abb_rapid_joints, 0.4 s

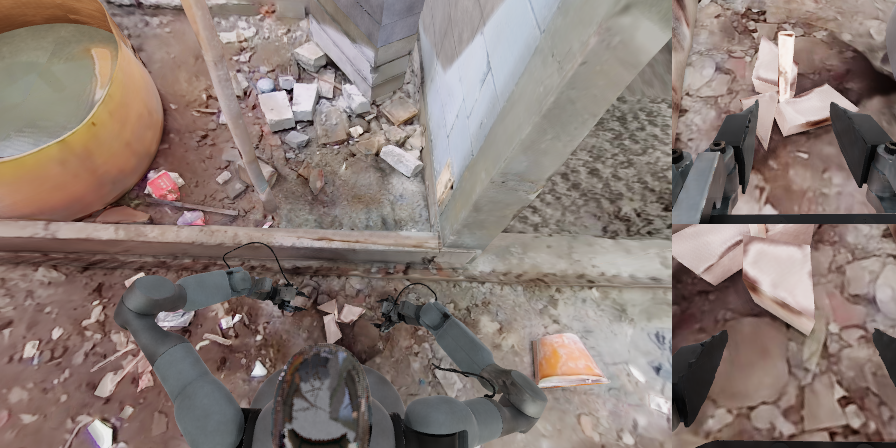R joints -42 36 -26 84 17 -5 -37, 368 -170 134, 18 61 -77, 96 -27 0, 88. L joints -23 -45 109 -83 -55 -24 30, 376 95 232, -7 -75 -65, -100 9 0, 45. Camera 70 -11 1577, 43 0 -90, 3 -100 1
T_ROB_R: MoveAbsJ [-42.5,36.4,-25.6,83.8,17.2,-4.9,-36.9], vmax, fine, tool0;
T_ROB_R: g_MoveTo 88.1;
T_ROB_L: MoveAbsJ [-23.0,-45.5,108.8,-83.1,-55.2,-23.6,29.8], vmax, fine, tool0;
T_ROB_L: g_MoveTo 44.9;

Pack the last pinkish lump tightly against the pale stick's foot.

T_ROB_R: MoveAbsJ [-42.4,36.5,-25.5,84.1,17.4,-5.0,-37.1], vmax, fine, tool0;
T_ROB_R: g_MoveTo 89.1;
T_ROB_L: MoveAbsJ [-23.2,-43.1,107.3,-83.7,-54.0,-23.4,31.8], vmax, fine, tool0;
T_ROB_L: g_MoveTo 45.2;
